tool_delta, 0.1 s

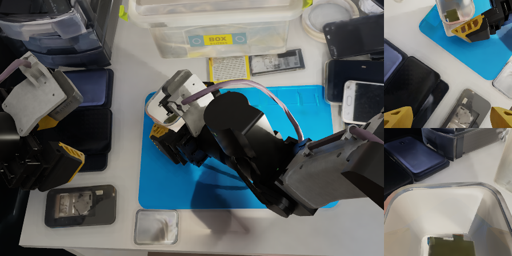R -116 661 335, -69 38 61, 66 -1 75, 63. L -244 551 252, 44 84 31, 59 -1 -80, 63. Camera 702, -12 90 42, 99 13 0

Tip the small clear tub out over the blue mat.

R527500489498505498496 L500500500500500500499
